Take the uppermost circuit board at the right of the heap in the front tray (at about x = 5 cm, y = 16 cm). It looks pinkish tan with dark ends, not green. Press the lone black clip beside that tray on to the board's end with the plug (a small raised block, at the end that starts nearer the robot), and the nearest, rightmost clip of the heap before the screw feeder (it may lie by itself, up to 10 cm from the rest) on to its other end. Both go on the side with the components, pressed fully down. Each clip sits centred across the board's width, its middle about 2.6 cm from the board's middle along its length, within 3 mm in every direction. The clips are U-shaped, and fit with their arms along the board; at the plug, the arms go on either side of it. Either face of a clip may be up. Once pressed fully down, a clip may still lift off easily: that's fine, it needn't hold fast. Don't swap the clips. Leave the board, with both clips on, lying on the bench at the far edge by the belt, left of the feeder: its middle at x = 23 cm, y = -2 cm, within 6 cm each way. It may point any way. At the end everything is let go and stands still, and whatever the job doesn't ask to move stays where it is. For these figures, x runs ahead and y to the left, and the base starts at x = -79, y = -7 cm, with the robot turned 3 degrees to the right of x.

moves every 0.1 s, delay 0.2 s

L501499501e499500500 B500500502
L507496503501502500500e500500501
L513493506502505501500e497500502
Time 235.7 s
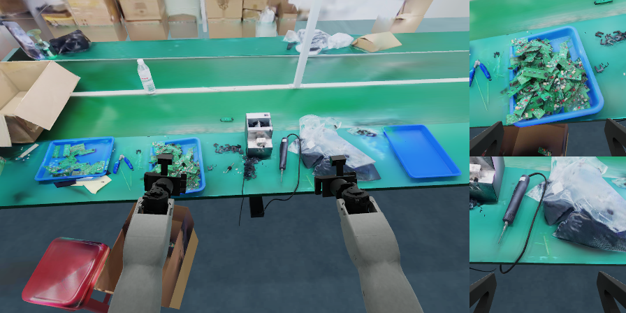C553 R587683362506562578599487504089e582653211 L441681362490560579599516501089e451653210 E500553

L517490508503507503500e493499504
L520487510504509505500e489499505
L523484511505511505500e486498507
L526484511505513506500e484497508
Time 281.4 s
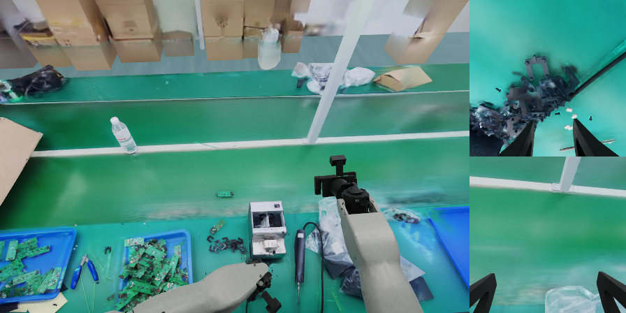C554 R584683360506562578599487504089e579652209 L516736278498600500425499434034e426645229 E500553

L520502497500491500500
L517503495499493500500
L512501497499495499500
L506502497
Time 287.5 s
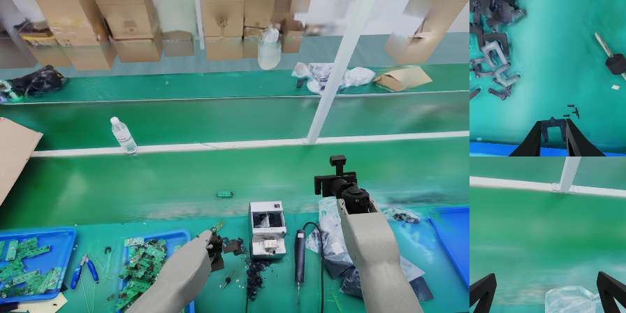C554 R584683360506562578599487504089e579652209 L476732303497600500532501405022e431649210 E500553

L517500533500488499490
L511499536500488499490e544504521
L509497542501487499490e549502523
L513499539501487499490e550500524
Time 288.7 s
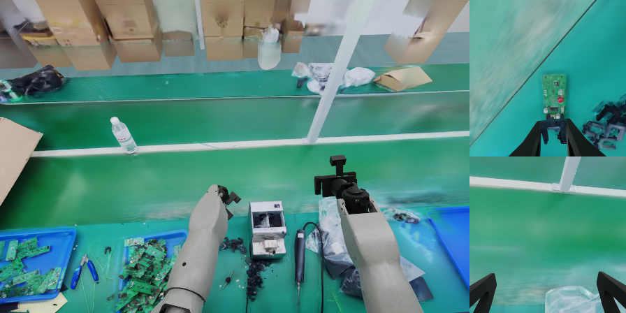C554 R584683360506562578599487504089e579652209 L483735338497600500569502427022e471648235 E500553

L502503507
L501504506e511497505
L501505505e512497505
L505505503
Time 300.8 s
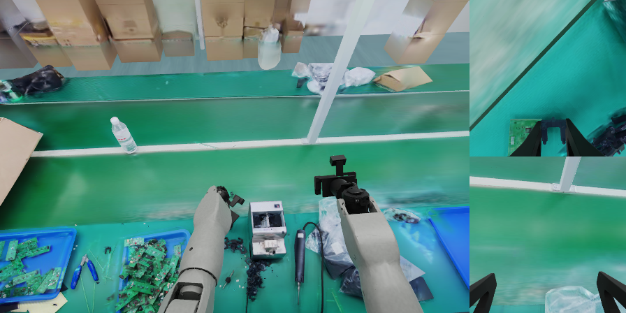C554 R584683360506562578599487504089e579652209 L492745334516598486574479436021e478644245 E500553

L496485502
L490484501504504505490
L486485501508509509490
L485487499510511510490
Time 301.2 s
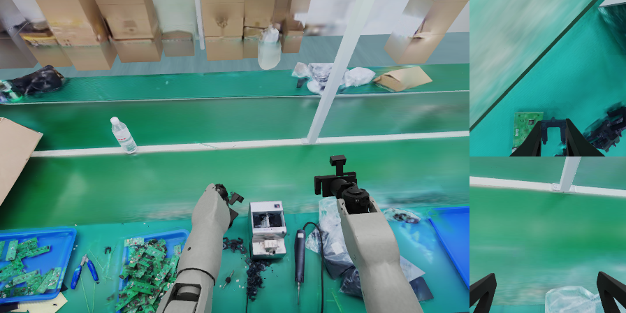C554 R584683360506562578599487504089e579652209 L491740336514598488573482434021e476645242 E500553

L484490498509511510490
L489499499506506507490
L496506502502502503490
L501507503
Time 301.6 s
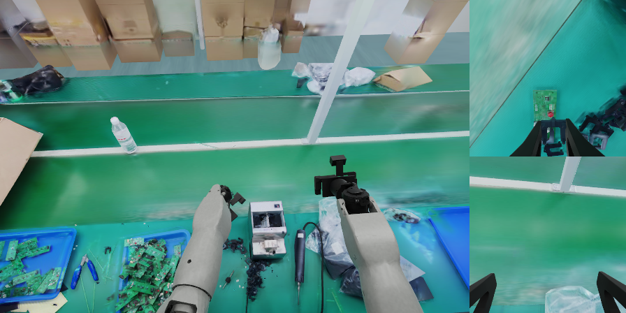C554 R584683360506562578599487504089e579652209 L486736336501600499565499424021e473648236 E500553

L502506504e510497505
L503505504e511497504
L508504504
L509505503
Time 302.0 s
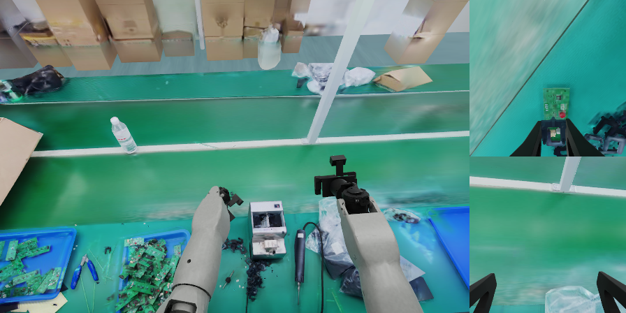C554 R584683360506562578599487504089e579652209 L484739338499600499566499424021e474647237 E500553

L505503502
L503501501
hold
hold
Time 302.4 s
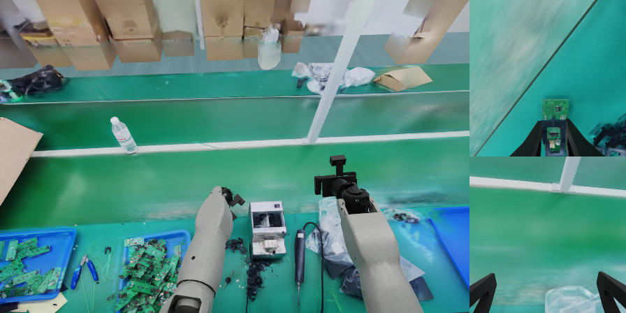C554 R584683360506562578599487504089e579652209 L486740338499600499565500424021e476646238 E500553

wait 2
L503501501501502500490
L504502502
L504504502500502500490
L505504502500503500490
L503501502
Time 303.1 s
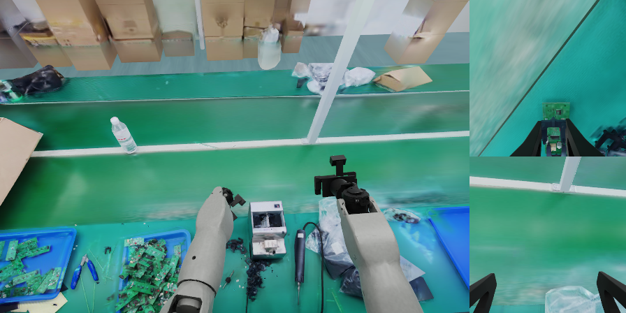C554 R584683360506562578599487504089e579652209 L487741339499600499563500422021e477646239 E500553

hold
hold
hold
L502500500
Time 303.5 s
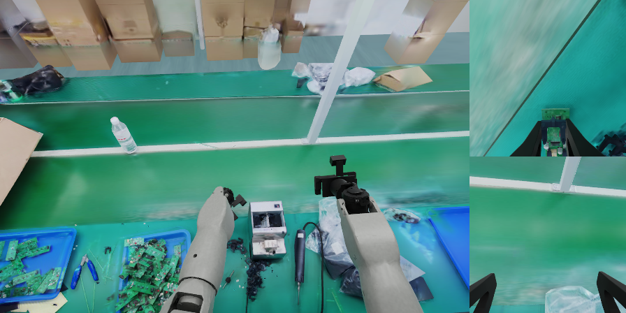C554 R584683360506562578599487504089e579652209 L487742339499600500562500421021e477646240 E500553

L503501499
L503501499
hold
hold
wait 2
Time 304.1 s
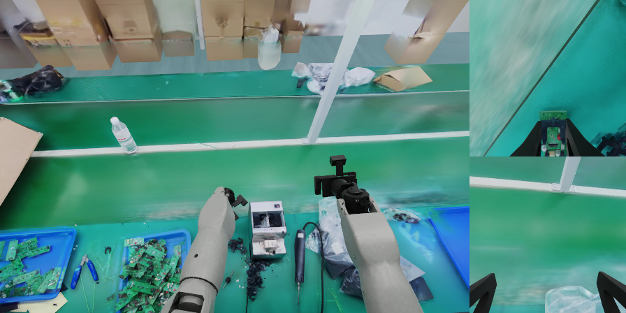C554 R584683360506562578599487504089e579652209 L488742339499600500561501421021e477646240 E500553

L500501500
L499502499
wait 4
L500501501
L500502501
L500503500
L500503501
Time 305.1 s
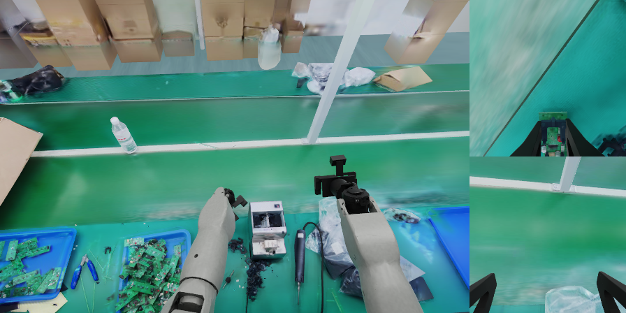C554 R584683360506562578599487504089e579652209 L488743339499600500561501421021e477646240 E500553

L501504501
L501504501
L500504501
L500504501
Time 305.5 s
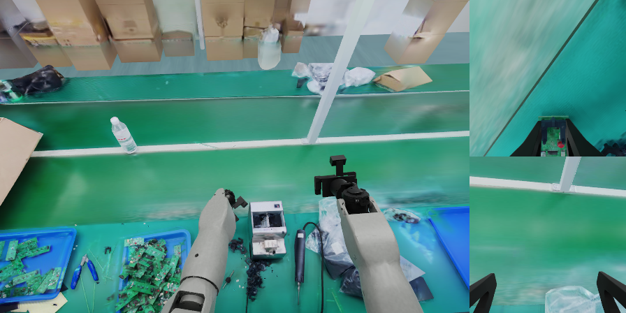C554 R584683360506562578599487504089e579652209 L488745338499600500561501421021e478645240 E500553

L500502501
hold
hold
hold
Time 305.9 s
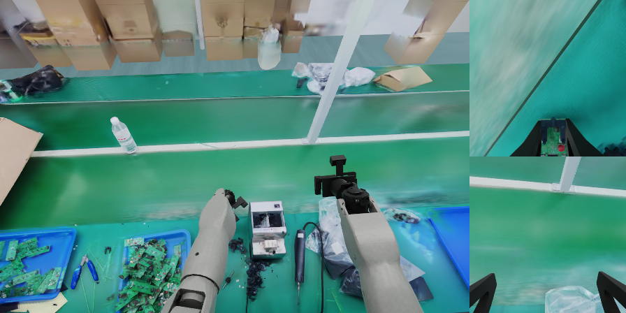C554 R584683360506562578599487504089e579652209 L488745339499600499561500421021e478645241 E500553

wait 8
L500501501500500501522
L500501501500500501522
L499502500500500501515
hold
hold
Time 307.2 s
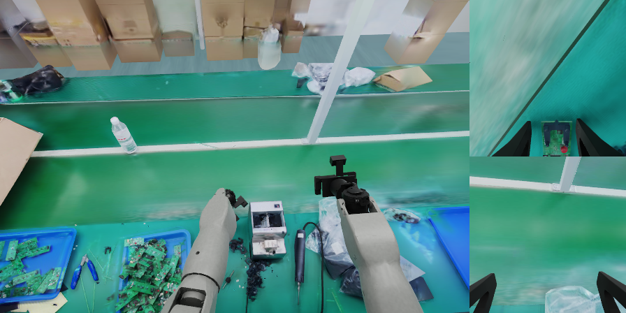C554 R584683360506562578599487504089e579652209 L488745339498600500561501421040e478645242 E500553

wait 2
L500497499
L500495499
L500494499
L498493501
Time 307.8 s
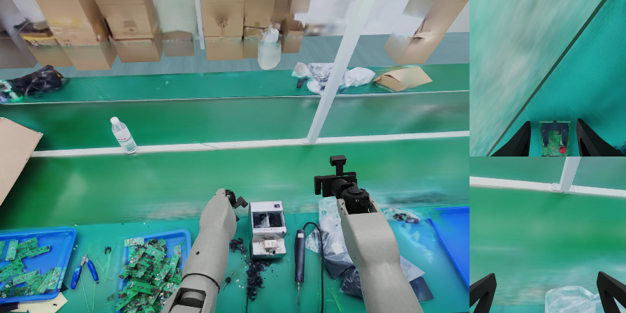C554 R584683360506562578599487504089e579652209 L489745339499600499562500421040e478645241 E500553

L498486502
L498482501
L491471502501500500519
L481463503501500501519
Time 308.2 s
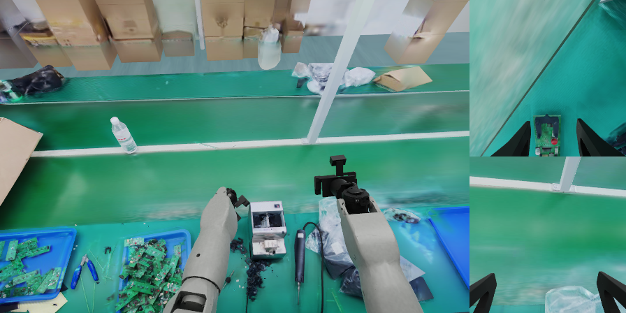C554 R584683360506562578599487504089e579652209 L492740339500600499561499421040e477646239 E500553

L480476504501500502510
L487493503
L495501500
L498501499
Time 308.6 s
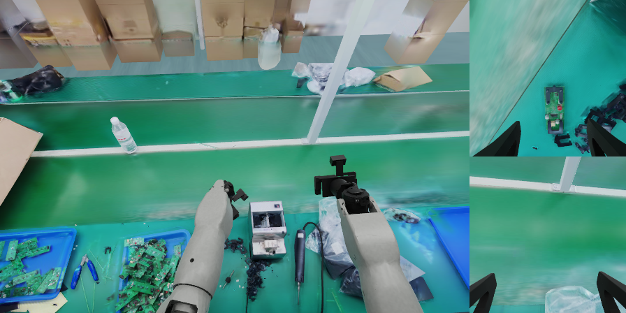C554 R584683360506562578599487504089e579652209 L487730340500600500561500421058e473648236 E500553

hold
hold
hold
hold
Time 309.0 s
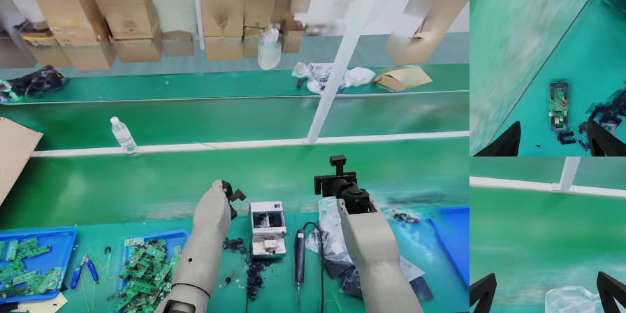C554 R584683360506562578599487504089e579652209 L486731339499600500561500421058e473648236 E500553

hold
hold
hold
hold
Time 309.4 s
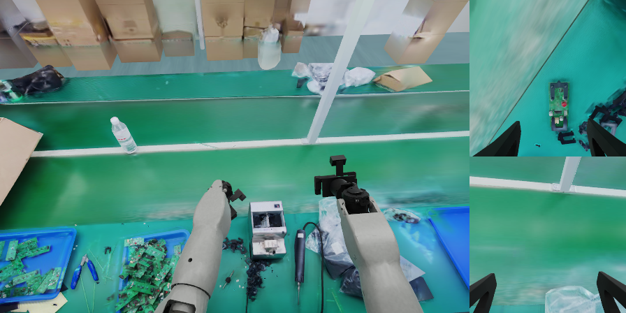C554 R584683360506562578599487504089e579652209 L486731339499600500561500421058e473648236 E500553

hold
hold
hold
hold
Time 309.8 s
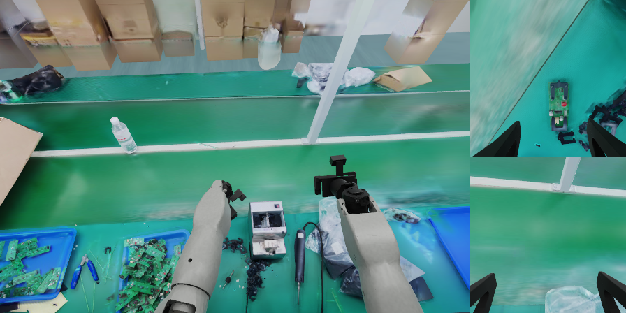C554 R584683360506562578599487504089e579652209 L486731339499600500561500421058e473648236 E500553

hold
hold
hold
hold
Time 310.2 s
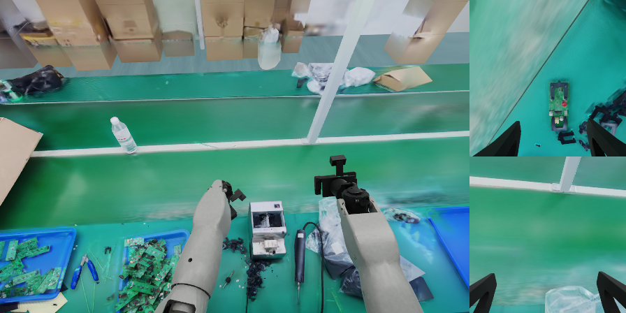C554 R584683360506562578599487504089e579652209 L486731339499600500561500421058e473648236 E500553

done
